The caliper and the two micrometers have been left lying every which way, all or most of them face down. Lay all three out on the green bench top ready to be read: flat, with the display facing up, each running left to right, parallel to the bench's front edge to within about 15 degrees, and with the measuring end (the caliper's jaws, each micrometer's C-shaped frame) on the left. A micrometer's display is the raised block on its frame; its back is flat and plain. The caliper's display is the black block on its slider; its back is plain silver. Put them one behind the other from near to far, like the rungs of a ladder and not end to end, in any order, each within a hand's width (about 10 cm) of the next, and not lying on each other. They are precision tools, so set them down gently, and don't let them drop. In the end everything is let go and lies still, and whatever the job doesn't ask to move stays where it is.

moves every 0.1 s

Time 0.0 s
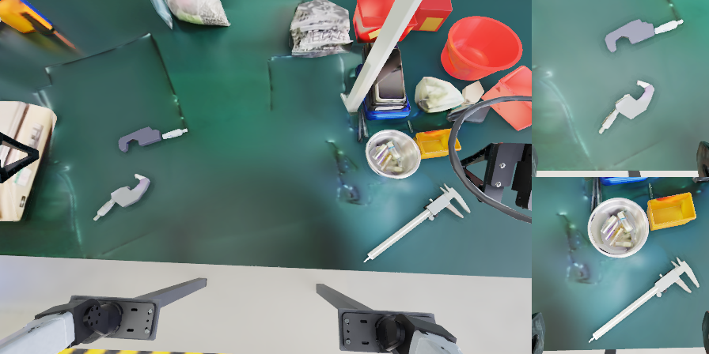C573 R573580278503588548600500495098 L394581286500590544600501498098

R502508499498504502460 L503503501502504500460
R505517498496507503460 L506505503505508501460
R508528497494512505467 L511507505509514502467
R511533497494517506485 L516505504513519502485
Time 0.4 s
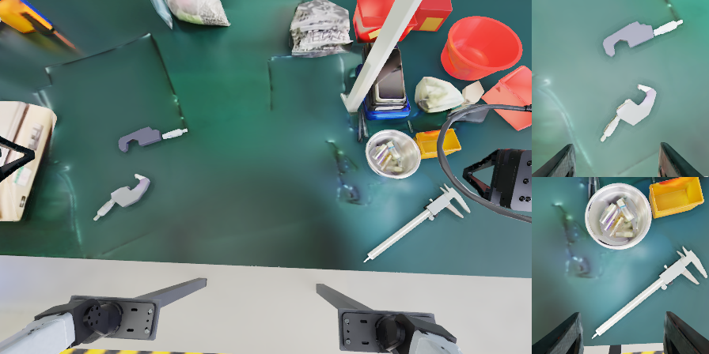C573 R574588278502591542599503489048 L395585288502588547600503492048

R513535495493520507493 L520505503514523503493
R514535494493522506500 L522506503514525503500
R514535494493523506500 L523507504514525504500
R514536494492523505500 L524507504514525504500
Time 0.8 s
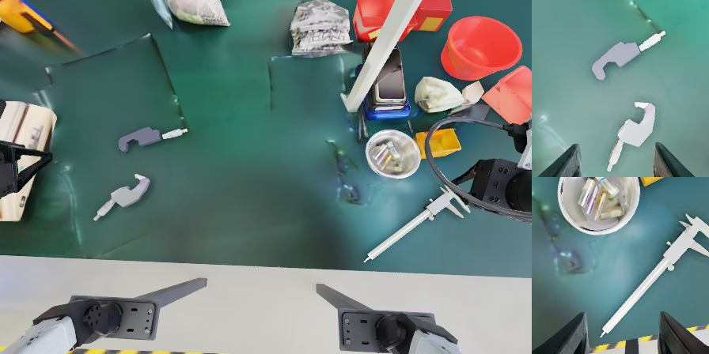C573 R577601276503595532595508470045 L399590290509581558596509472045

R515537495492523505500 L524506503514525505500
R515539496492523505500 L523505503515525506500
R515540495491524505500 L523505503516525506500
R515539495491524504500 L523506503516524506500
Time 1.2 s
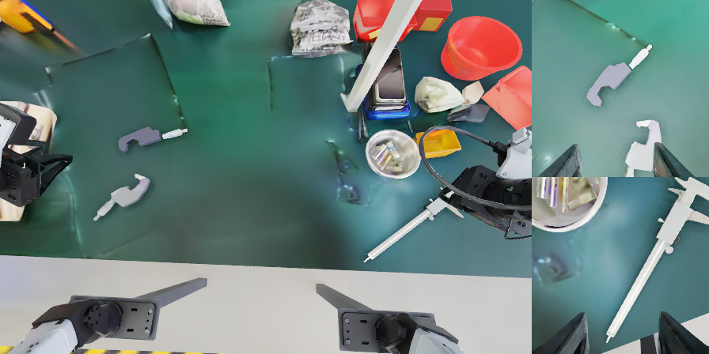C573 R580614274503598522586509449045 L404594292517572567587521455045

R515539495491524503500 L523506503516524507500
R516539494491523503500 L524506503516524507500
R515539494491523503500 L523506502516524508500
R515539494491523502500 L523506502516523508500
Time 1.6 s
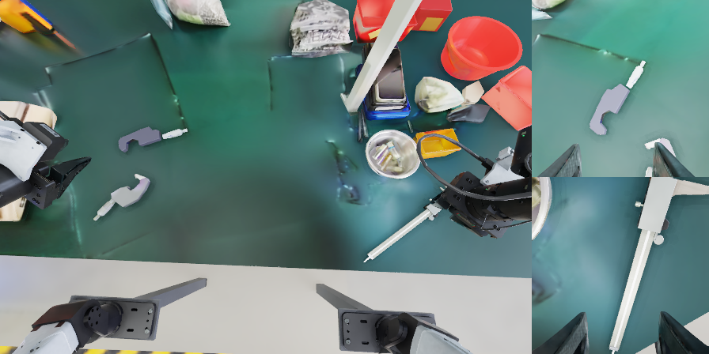C573 R584628273502599511572506431045 L409598295526563573574535443045

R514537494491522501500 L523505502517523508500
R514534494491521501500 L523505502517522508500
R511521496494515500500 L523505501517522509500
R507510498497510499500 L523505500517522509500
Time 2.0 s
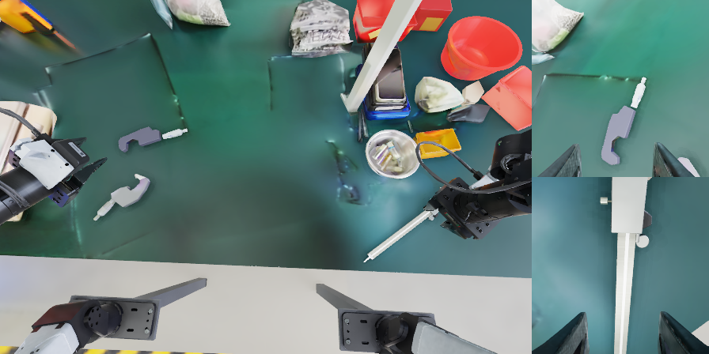C573 R587637271501600501560501420045 L413601297534554577560550438045

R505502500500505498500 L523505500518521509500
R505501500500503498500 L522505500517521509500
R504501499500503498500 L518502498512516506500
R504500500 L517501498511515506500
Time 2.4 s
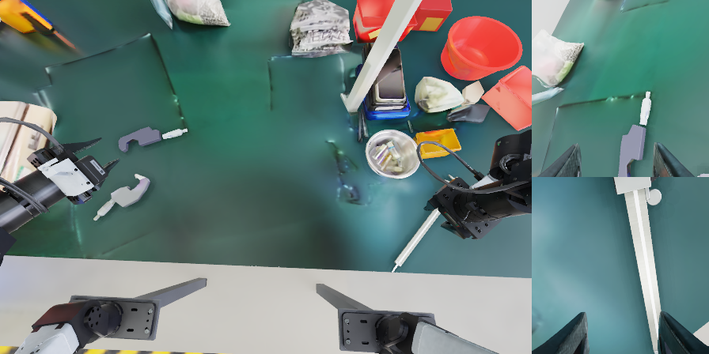C573 R587638271501600501558500418045 L417604298543545578543566438045

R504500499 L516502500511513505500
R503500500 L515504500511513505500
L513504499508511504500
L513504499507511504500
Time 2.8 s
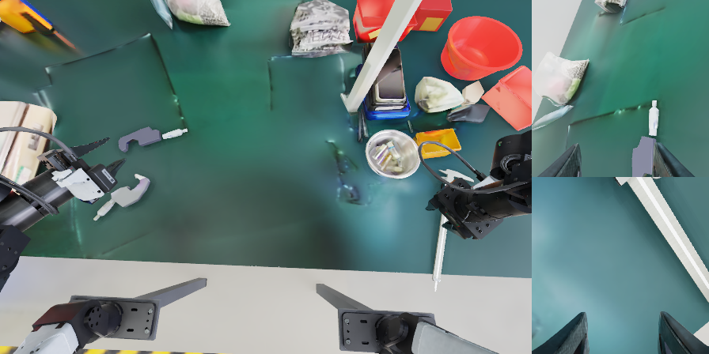C573 R588638271503600501556499417045 L420606299548539578534574442045

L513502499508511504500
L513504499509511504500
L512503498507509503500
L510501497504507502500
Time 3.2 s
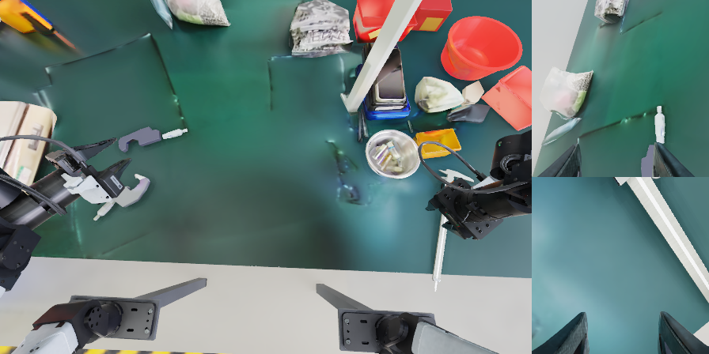C573 R588638271503600501556499417045 L422608299552536578527580445045

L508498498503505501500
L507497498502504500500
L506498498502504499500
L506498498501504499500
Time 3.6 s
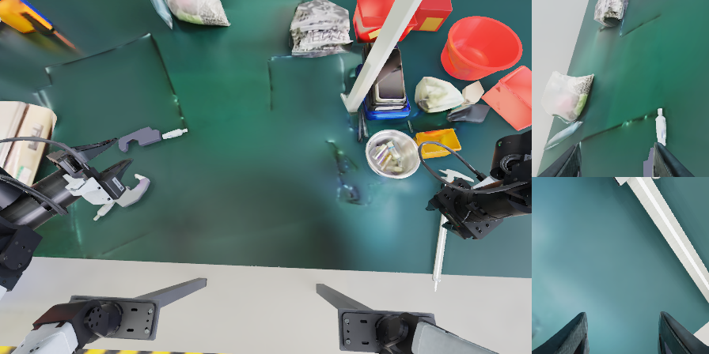C573 R588638271503600501556499417045 L423607299553535577525581446045

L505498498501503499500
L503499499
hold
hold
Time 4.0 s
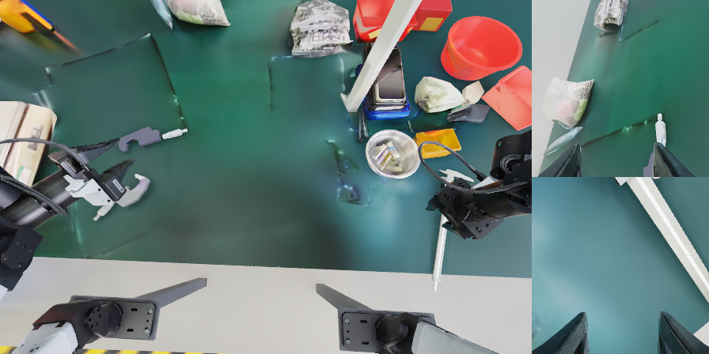C573 R588638271503600501556499417045 L424607299555534576524581446045

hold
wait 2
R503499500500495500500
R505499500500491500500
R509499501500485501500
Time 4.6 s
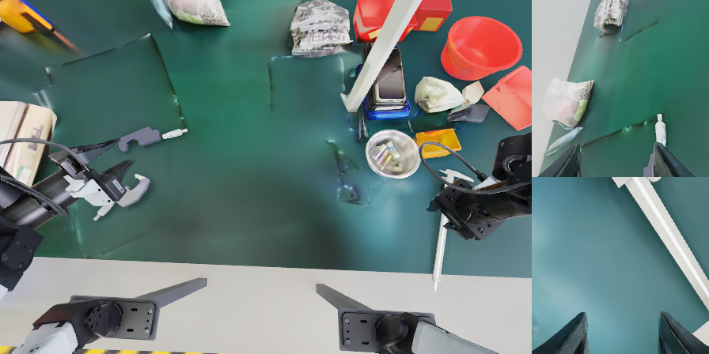C573 R589638271503600501559499419045 L424607299555534576524581446045

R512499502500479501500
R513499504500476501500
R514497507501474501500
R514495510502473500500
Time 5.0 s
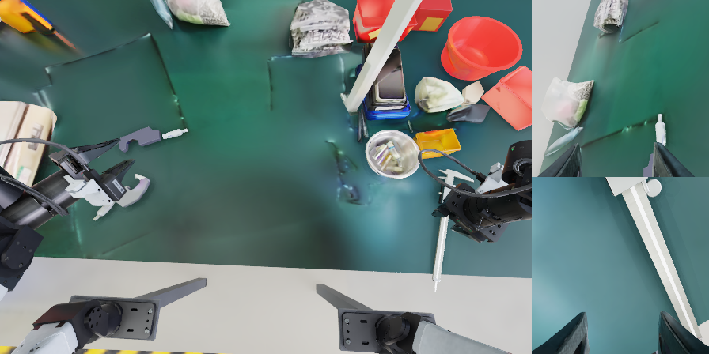C573 R593639269502600499571498430045 L424607299555534576524581446045

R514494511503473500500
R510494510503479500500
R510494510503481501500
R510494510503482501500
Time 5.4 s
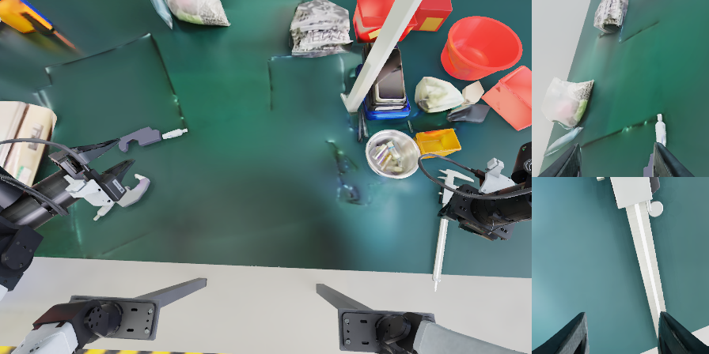C573 R596639270502600500585498447045 L424607299555534576524581446045

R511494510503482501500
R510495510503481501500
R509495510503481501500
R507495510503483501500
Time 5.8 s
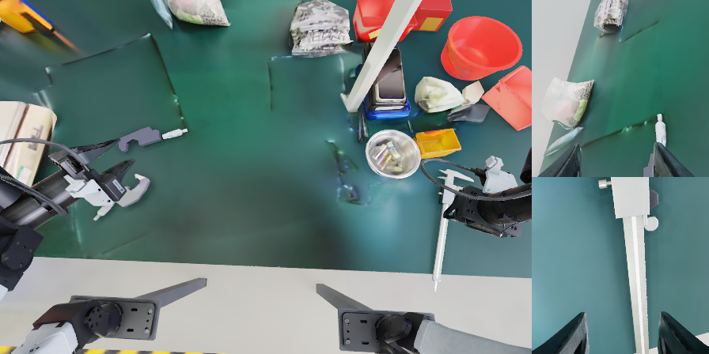C573 R599639270502600500592498461045 L424607299555534576524581446045

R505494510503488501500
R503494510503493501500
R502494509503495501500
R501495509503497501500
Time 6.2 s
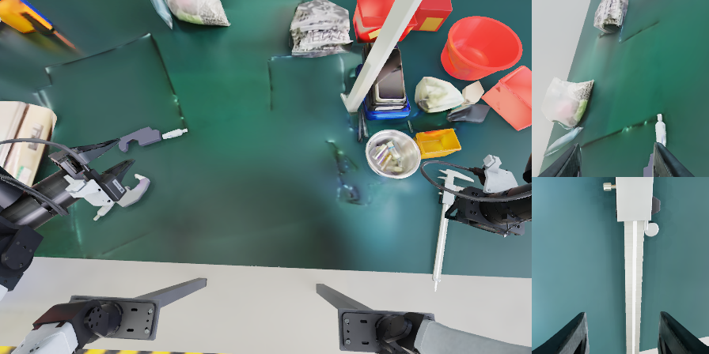C573 R600639270502600500594498467045 L424607299555534576524581446045

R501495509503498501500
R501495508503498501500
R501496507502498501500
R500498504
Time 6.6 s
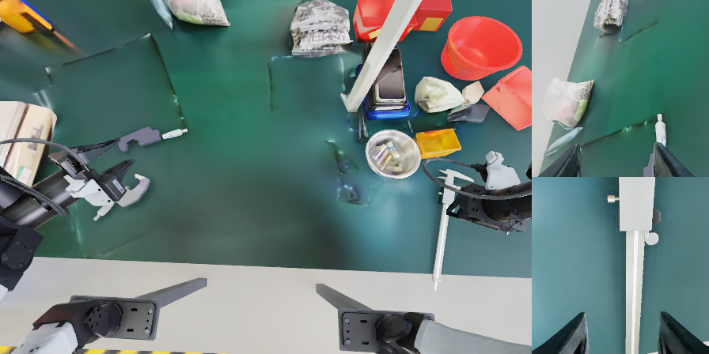C573 R601638272501600503595499468045 L424607299555534576524581446045

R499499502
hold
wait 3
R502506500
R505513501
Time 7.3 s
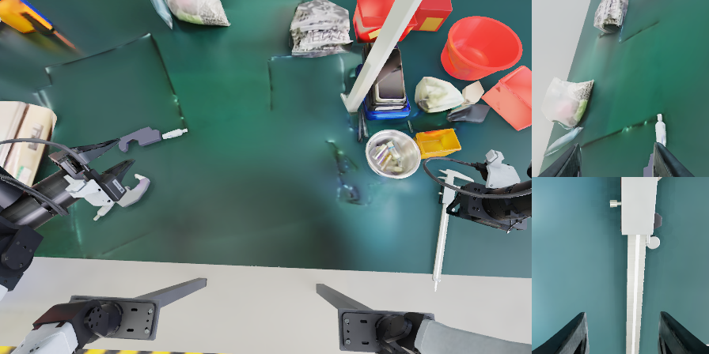C573 R601638273501600503595500469045 L424607299555534576524581446045

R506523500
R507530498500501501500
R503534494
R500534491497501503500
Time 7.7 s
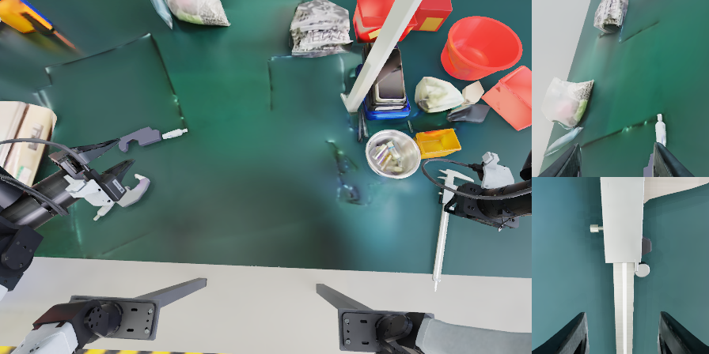C573 R605646275502600505595500468045 L424607299555534576524581446045

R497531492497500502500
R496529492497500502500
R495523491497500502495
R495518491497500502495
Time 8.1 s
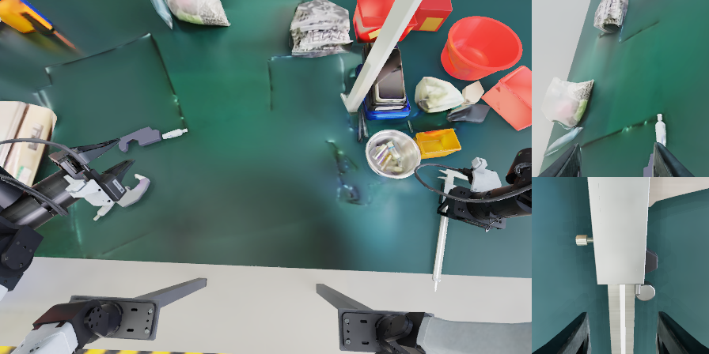C573 R605653275501600504595500468041 L424607299555534576524581446045

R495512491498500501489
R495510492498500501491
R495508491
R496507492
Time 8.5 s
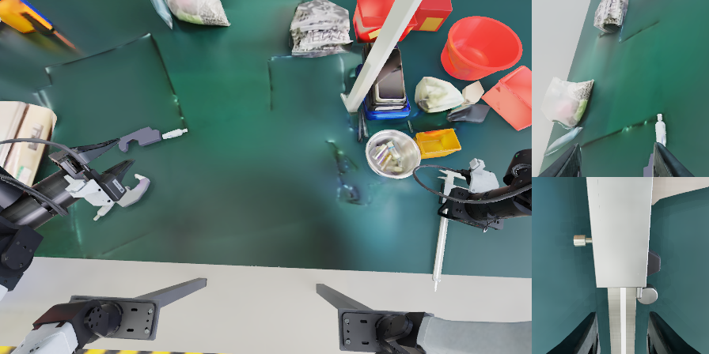C573 R605653275501600504595500468032 L424607299555534576524581446045

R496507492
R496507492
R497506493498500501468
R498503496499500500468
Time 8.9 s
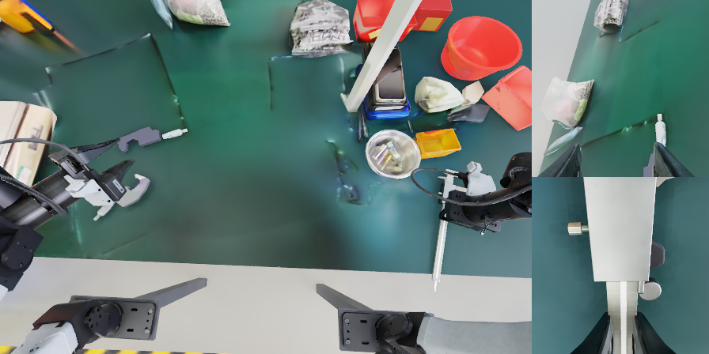C573 R604655273501600503595500468015 L424607299555534576524581446045

R498502498500500500485
R498502498500500500485
R498502498500500500485
R498491498
R499479498
R499469499
R502458503
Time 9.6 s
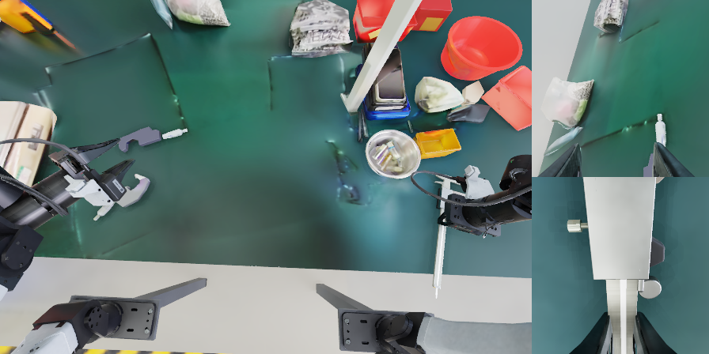C573 R602653269496600497595503468016 L424607299555534576524581446045

R509461513506500496490
R512468517508500494490
R509477514507500495490
R507481510505500496490
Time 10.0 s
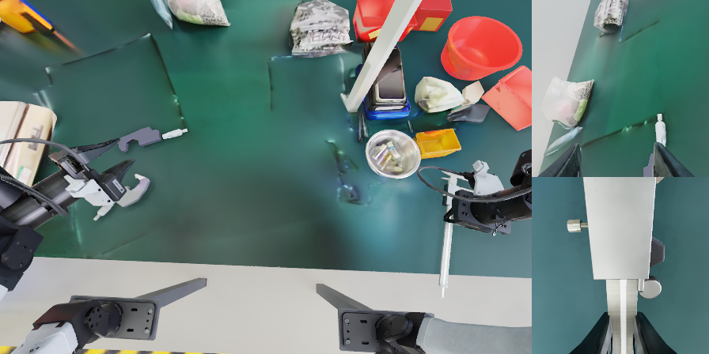C573 R603649271497600499595502468016 L424607299555534576524581446045

R507481510505500496490
R507481510505500496490
R506483509505500496490
R504489506504500498490
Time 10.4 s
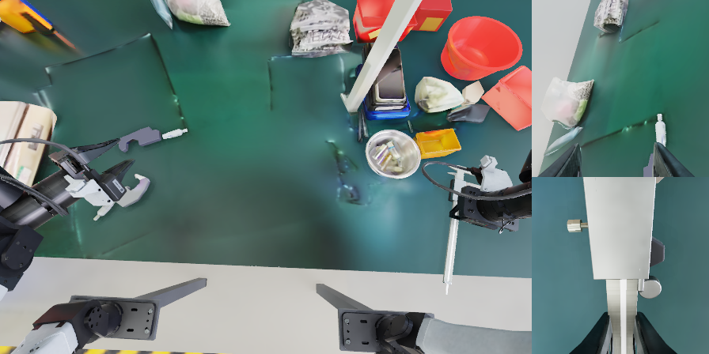C573 R604645273500600502595501468016 L424607299555534576524581446045

R501495502
hold
hold
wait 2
R492497502504502500490 L503500500501501500500
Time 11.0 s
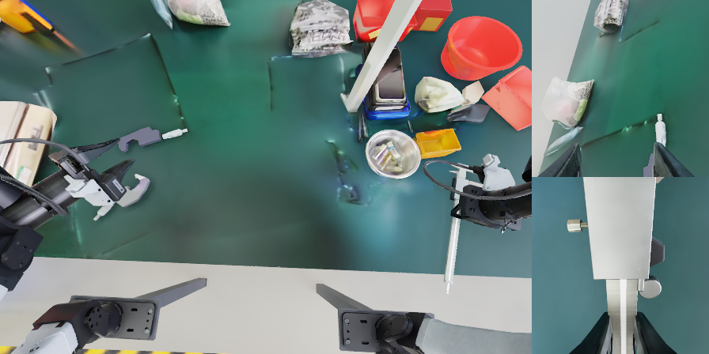C573 R604644273500600504595501468016 L424607299555534576524581447045

R484494504507504501490 L505500499501503500500
R471491505512507503490 L510501498502505500500
R461492506514509505490 L515501497504508500500
R453493506515509508490 L521501496505511500500
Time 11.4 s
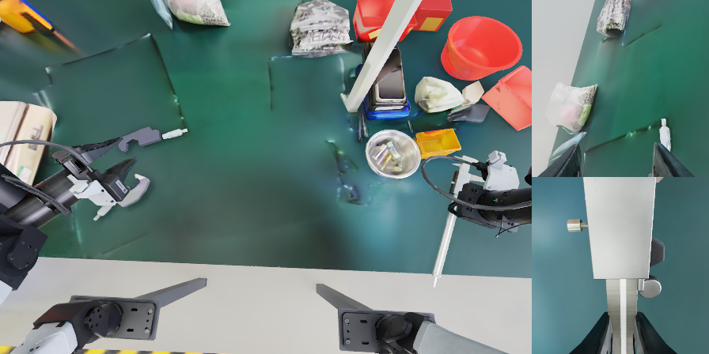C573 R598638276502598518593505464016 L426607299557531576523583449045

R452493507516509510490 L523502495505513500500
R451495507516509512490 L525502494506514500500
R451497507515508514490 L525502493506515501500
R450499506514507517490 L525502492506515501500
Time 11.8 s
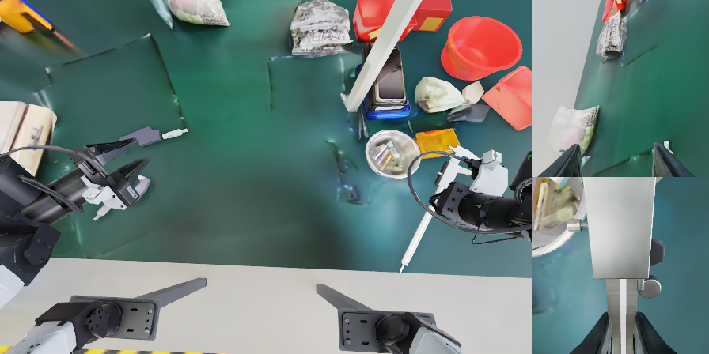C573 R584633279497592539590519462016 L432607299566527571517586452045

R450500506514506518490 L525501492507516501500
R449500506513505520490 L525501492507516500500
R449499506512503521490 L526502491507515500500
R449499505510502522490 L526503491507515500500
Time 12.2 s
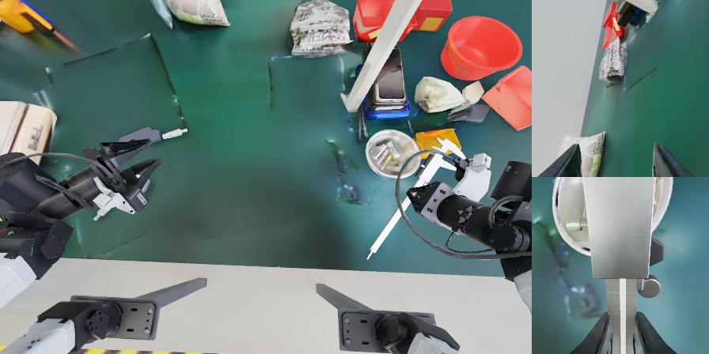C573 R572630282487583554586536465016 L438607298573522564512589456045

R449499505509500522490 L525503491506515500500
R449500504507498523490 L523503491506515500500
R450501504506497524490 L523502491507515500500
R449501503505496525490 L524502491507515500500
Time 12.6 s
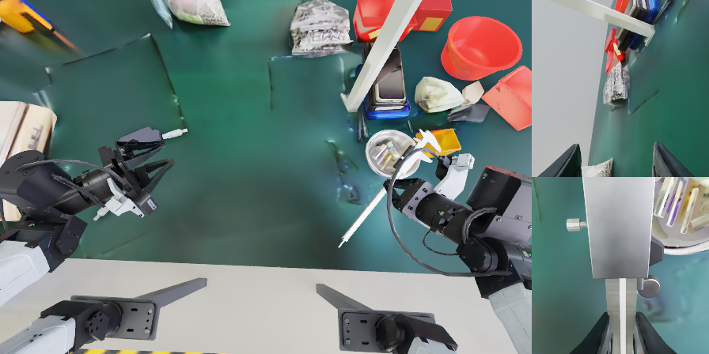C573 R557626287469569566578558476016 L446608297582516555507593463045

R449501502504494525490 L524503491506515500500
R449501500502492525490 L524502491506515500500
R450502500500491525490 L523500492507515500500
R450502499498490525490 L523498493509515500500
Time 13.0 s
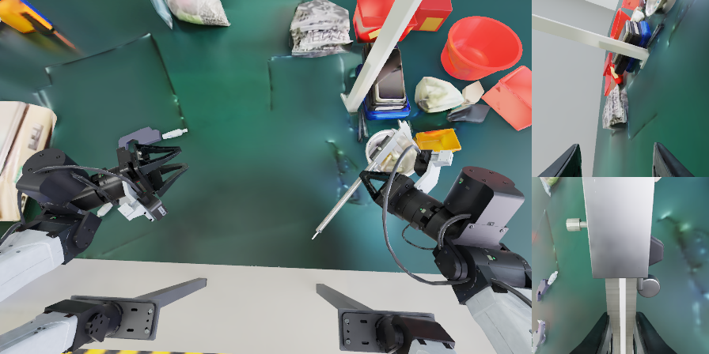C573 R542621291451552570565575490016 L452610295589513544503594466045

R450505499496488525490 L523495494510515500500
R450508497493487524490 L523493496510515499500
R450509496492486524490 L523490498511514499500
R451508496491484523490 L523489498511514499500
